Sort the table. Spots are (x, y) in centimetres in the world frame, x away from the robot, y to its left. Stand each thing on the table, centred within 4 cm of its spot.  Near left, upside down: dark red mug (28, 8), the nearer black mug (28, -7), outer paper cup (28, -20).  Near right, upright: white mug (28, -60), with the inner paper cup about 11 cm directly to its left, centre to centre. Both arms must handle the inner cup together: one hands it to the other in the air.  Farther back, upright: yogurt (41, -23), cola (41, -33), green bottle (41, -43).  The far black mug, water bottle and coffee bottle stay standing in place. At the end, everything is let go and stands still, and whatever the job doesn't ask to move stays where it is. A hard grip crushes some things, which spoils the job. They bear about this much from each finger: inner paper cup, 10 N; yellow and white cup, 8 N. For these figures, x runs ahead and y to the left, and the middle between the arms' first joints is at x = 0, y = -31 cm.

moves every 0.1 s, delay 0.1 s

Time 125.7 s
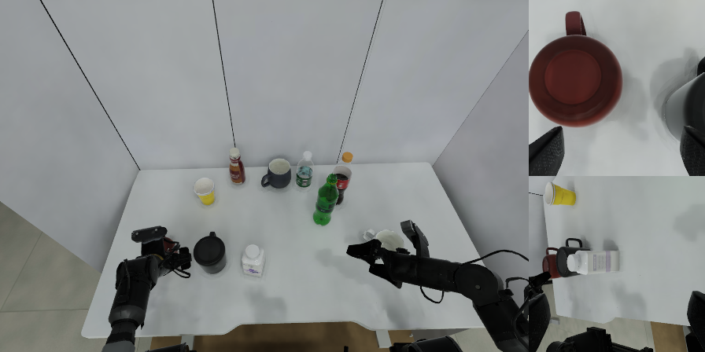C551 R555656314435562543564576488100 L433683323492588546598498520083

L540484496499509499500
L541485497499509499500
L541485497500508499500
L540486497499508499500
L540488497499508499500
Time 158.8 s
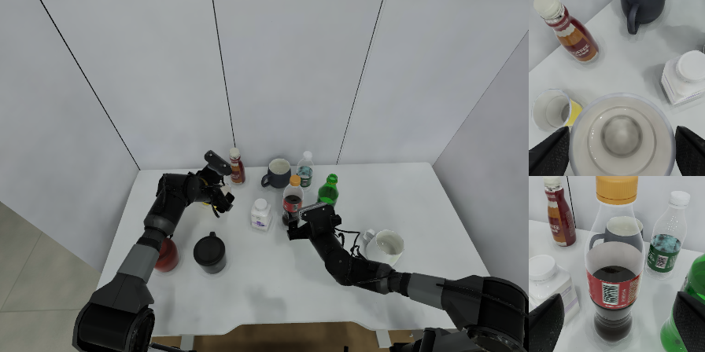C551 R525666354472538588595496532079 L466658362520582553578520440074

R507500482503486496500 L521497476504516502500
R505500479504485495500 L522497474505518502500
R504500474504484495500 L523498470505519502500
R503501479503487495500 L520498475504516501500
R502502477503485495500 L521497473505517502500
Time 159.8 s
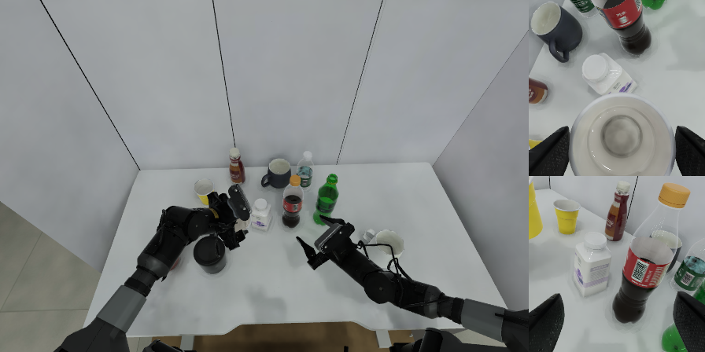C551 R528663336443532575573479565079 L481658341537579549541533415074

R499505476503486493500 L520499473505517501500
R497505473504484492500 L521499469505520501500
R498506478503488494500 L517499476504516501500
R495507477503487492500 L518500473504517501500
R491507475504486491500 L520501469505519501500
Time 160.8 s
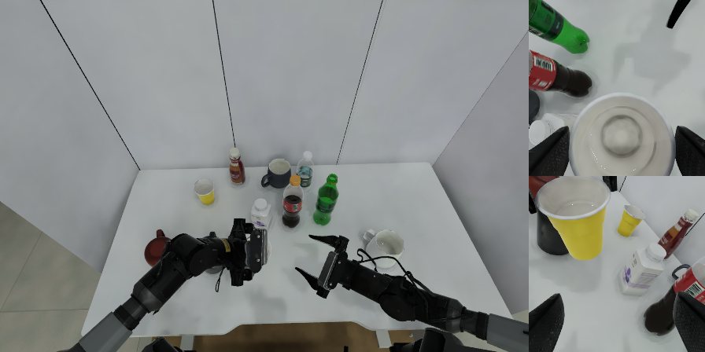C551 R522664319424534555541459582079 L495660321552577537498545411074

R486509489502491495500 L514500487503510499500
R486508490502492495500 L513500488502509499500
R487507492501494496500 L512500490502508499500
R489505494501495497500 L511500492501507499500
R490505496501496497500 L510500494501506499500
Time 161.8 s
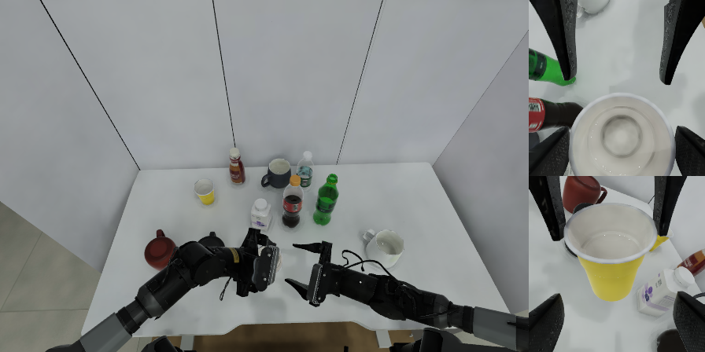C551 R514666314419537545524451584079 L501661315558575532482550415074

R498504498 L505502498
R498504499 L505502499
R498505499 L504502499
R498504499 L504502499
R499504499 L504502499
R499504499 L504502499
R499504499 L504502499
R499504499 L504501499
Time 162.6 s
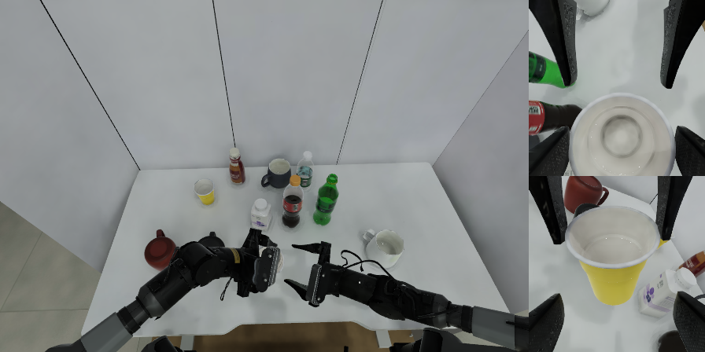C551 R514666314419537545524451584079 L502661315558575532481550416074

R499504499 L502500499
R499504499
R499504499
R499504499
R494507501
R489511504498499499500
R483512508
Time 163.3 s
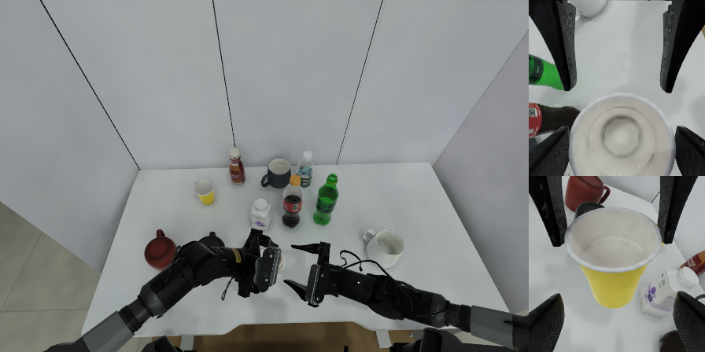C551 R513667314419539545523451584079 L502662315558575531481549415074

R481510509
R482508509
R485506509
R487505508
R489504507
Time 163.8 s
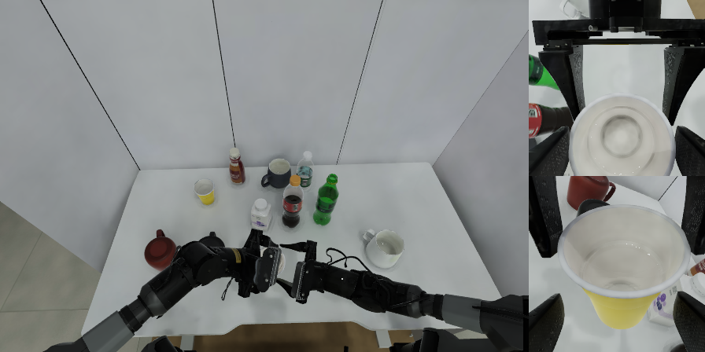C551 R506672317419540543521452585079 L502662314558575531481549415074

R491503506
R493502505
R493502505
R493502505
R493503504
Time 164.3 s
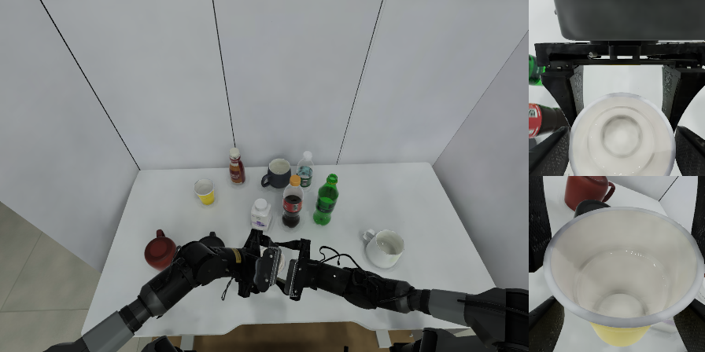C551 R503673319419540543522452585079 L502662314558575531481549415074

R495502503
R497500502
R498499501
hold
hold
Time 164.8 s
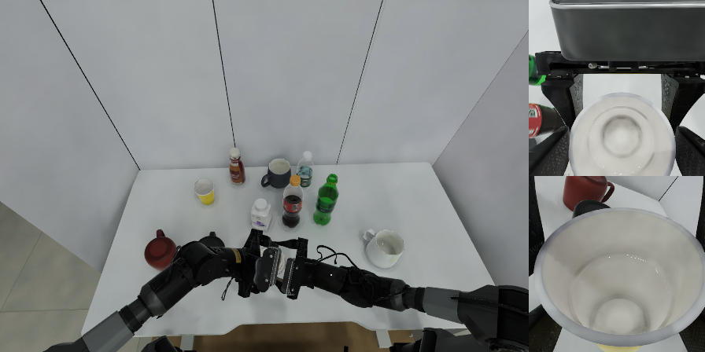C551 R502674320419540543522452585079 L502662314558575531481549415074

hold
R499500500499500501476
R499500500500500501476
R500500500500500501487
hold
hold
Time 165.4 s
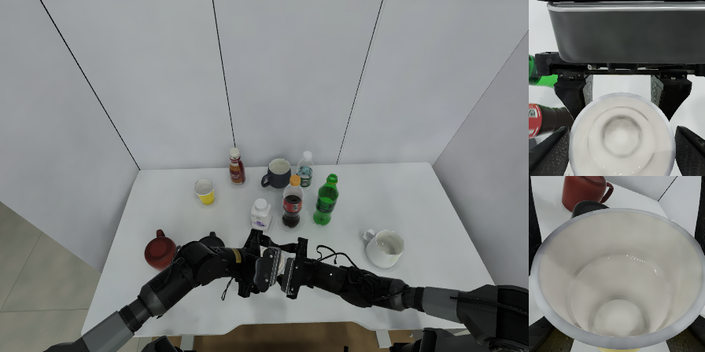C551 R502674320419539543522452585057 L502662314558575531481549415074

hold
hold
hold
hold
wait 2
L500500500500500500512
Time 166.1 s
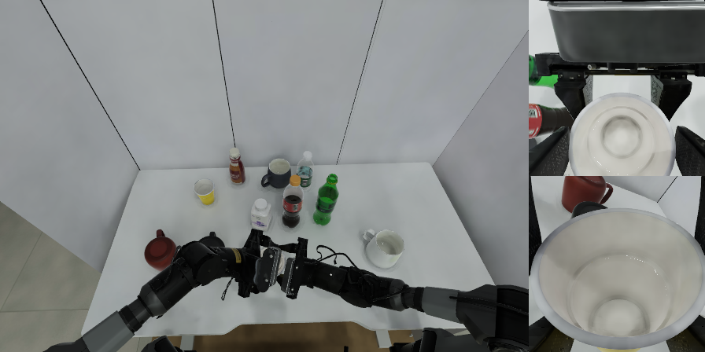C551 R502674320419539544523452585057 L502662314558575531481549415074

L500500500500500500512
L500501500499500501508
L500503499
L499504499
L499506498
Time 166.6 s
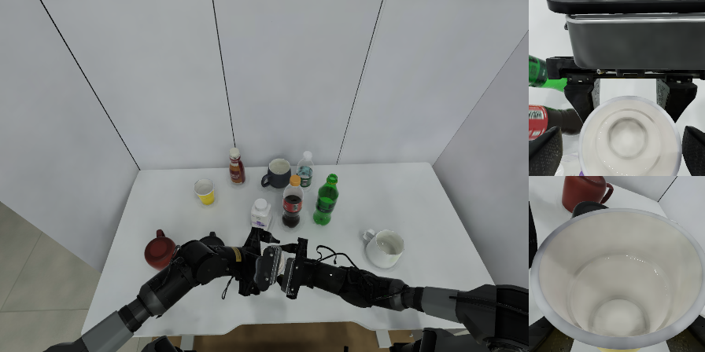C551 R502674320419539543523453585057 L503660315559574531481551416085

L498506499
L498506499
L498506499
L492499496
L486492493
R506497497 L478482490499499501500
R512494493 L471474488499498501500
R512493493 L475479489
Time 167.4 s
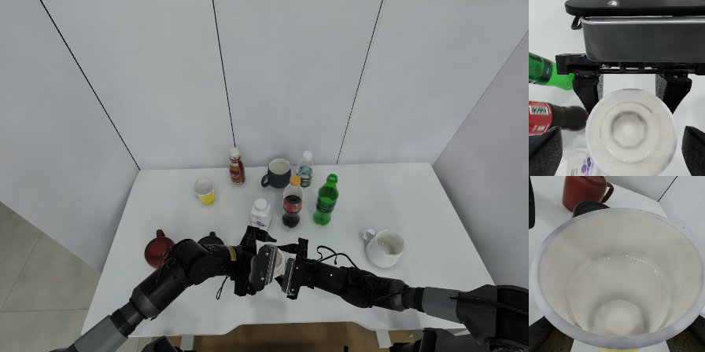C551 R502674319419539543523453585057 L500655314559574532482551416085

R523494495498503501500 L479492500500492500500
R533495498497507503500 L482503512501485498500
R540502505494513505500 L484512524503479495500
R542507514492517507500 L485519532504476494500
R529505514494514506500 L489516524503483496500
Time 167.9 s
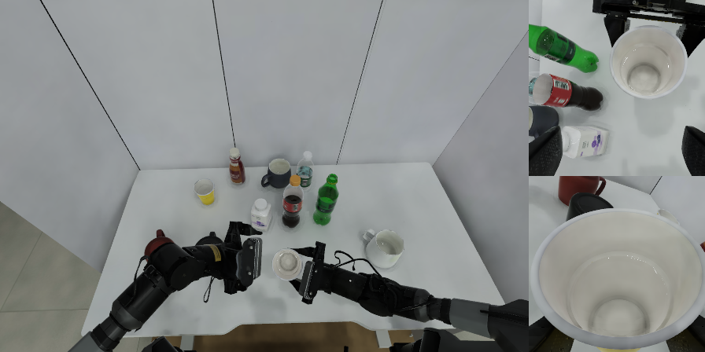C551 R513673318421539548530456585057 L493651317557570543498554416085

R526505516495515508500 L489517526503483496508
R527506518495518509500 L488519529504481495508
R533509521494522509500 L486525536504478493500
R534510522494523509500 L485527540504478493500
R525505516496517507500 L489522529503484495500
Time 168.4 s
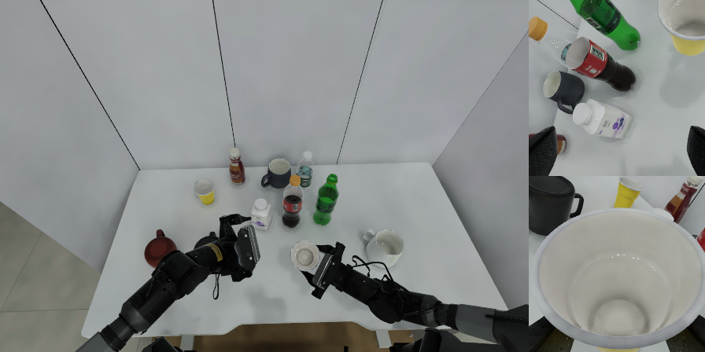C551 R525678324431537562553468578057 L489656329550560562525559423093

R523505515496516506500 L487522528502486495500
R524508514495516505500 L484526530502485494500
R522508513496515504500 L485522527502487494500
R522509512496515504500 L484522527501487493500
R523510512496516504500 L481523530501488492500
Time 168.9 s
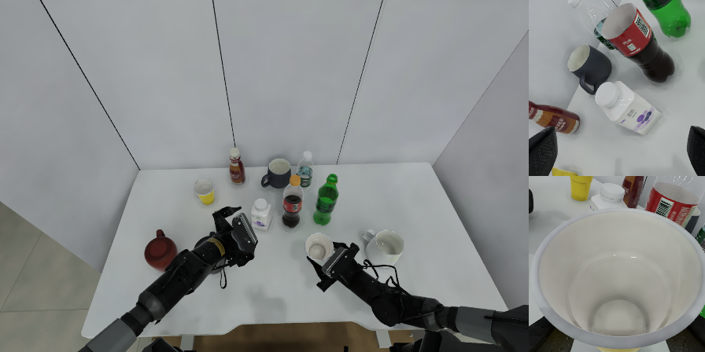C551 R534680330443536574571477566057 L485663341541553574546558433093

R522510511496515504500 L480524530501488492500
R522510510495515504500 L477523530500489491500
R521510509495515504500 L474522530499490489500
R521511509495516504500 L472522531499491488500
R516509507497512502500 L481519520498495492500
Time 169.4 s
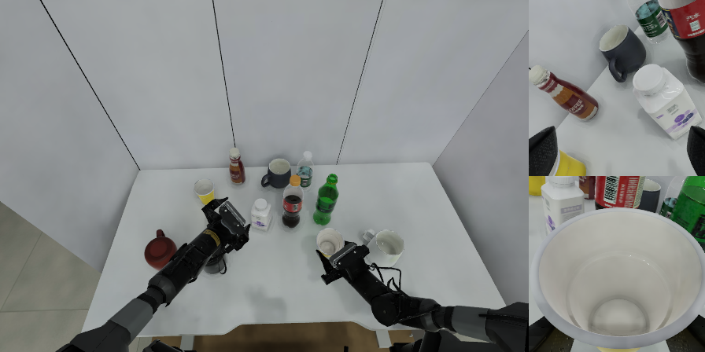C551 R542683334457537582585485551057 L476669355534545583565552445093

R515508505497511502500 L481517519497496492500
R516509505496512502500 L476516521497496491500
R519510506495514503500 L470515527497494488500
R515509504496511502500 L479510520498497491500
R514508504497511503500 L479508519498497490500
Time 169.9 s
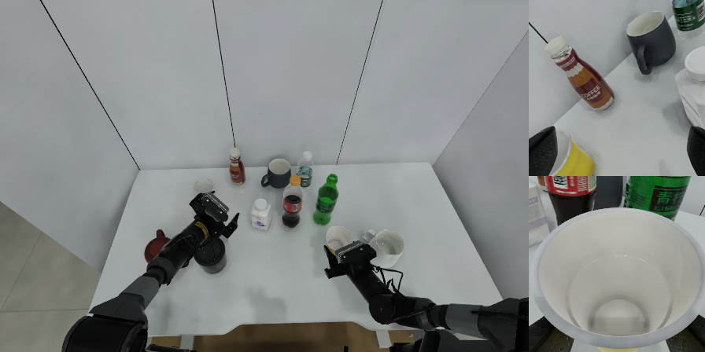C551 R549686337470540587593491536057 L466675365533541585576542450093

R515508504497512503500 L474508521498497489500
R518510505496514503500 L469509525497496487500
R513508504497511502500 L477508518497498490500
R513509504497511503500 L476511514496499490500
R514510504497513504500 L471515514496499489500
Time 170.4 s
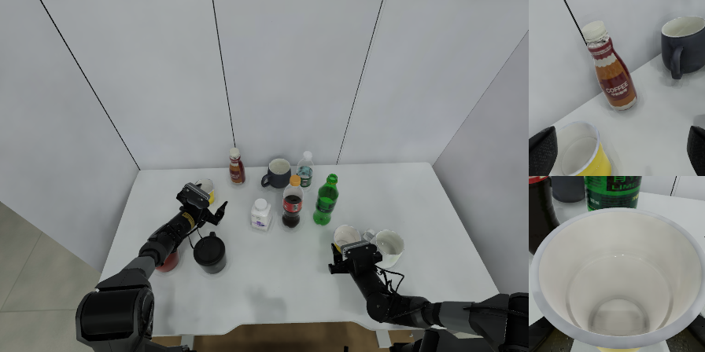C551 R555689339483543589597494522057 L455676374534537586584529454093

R516511505496514504500 L466518515495499487500
R514518505497513504500 L466520514494499487500
R510522504498510503500 L471520511495500487500
R507522504499508503500 L477519508495501489500
R505521502499505502500 L483517506496501491500
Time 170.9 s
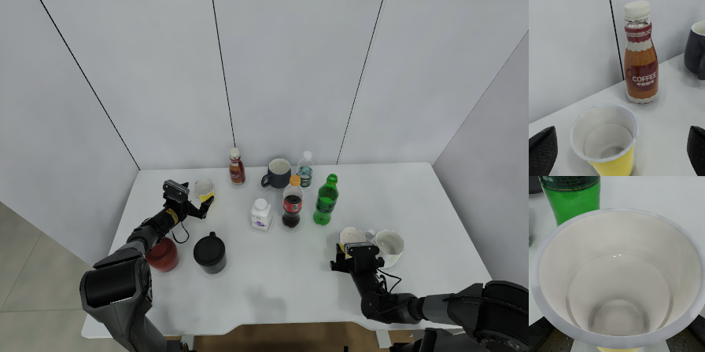C551 R560696340495546588600498506057 L442682381539535585589511455093

R503519501 L488515504496501492500
R503517500 L491514503496501494500
R502512500 L493511501497501495500
R502510500 L496508499498501497500
R502510500 L498506497
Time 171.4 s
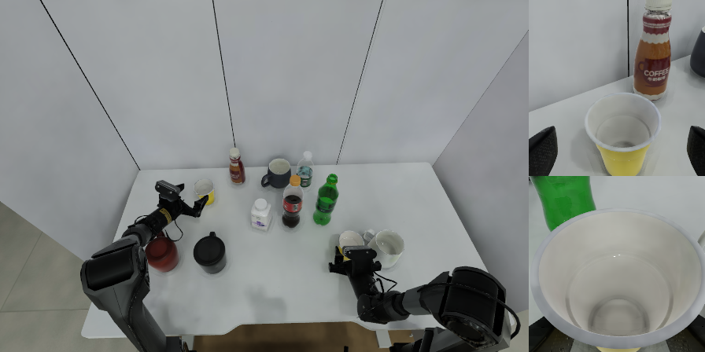C551 R561702341497547588600500503057 L438686384543533584589501454093

R503510500 L499505497
R503511500 L499505497
R503511500 L499506497
R503509500 L499506497
R503505500 L499506497
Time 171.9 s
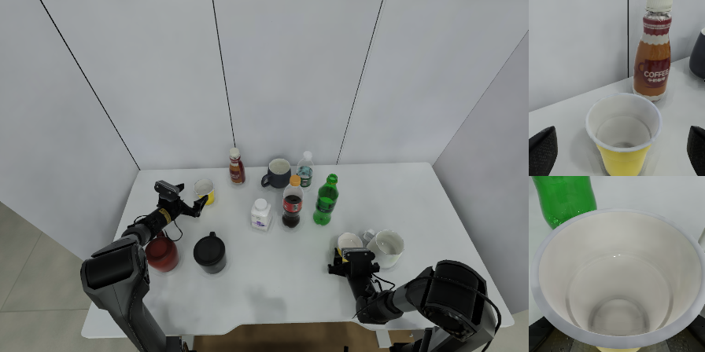C551 R560705341497546589600500503057 L438686384543532584589501454093

R503506498 L499505497
R504506498 L499505497
R503505498 L499504497
R503506498 L499504497
R503506498 L499504497
R503506498 L500504497
R503506498 L500504497
R503506498 L500504497
R503505498 L500504497
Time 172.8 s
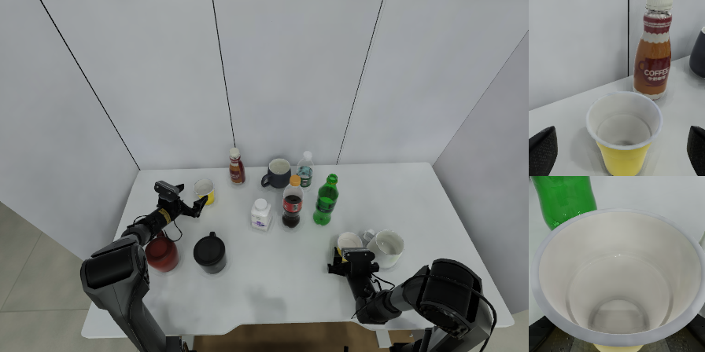C551 R560705341497545589600501503057 L438686384543533584589501454093

R503505498 L500504497
R503505498 L500504497
R503505497 L500504498
R503505497 L500503498
R503504498 L501503498
R502504498 L501503498
R502504498 L501503498
R503505497 L501503498
R503505497 L501503498
R503504498 L501502498
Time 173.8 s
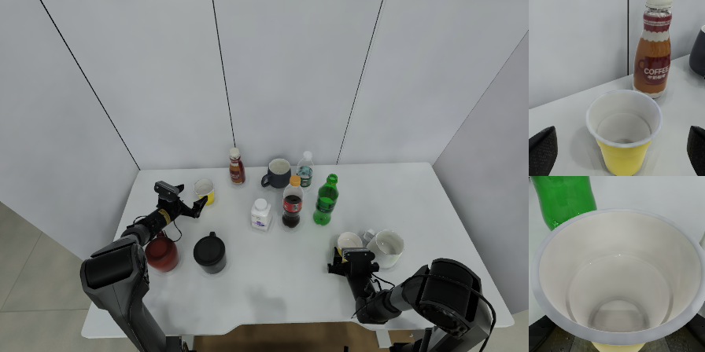C551 R560705341497545589600501503057 L437687383543533584589501454093

R502504498 L500502499
R502504498
R502504497
R503505497
R503505497498500499518 L504502505
R502504498498500499518 L507504511
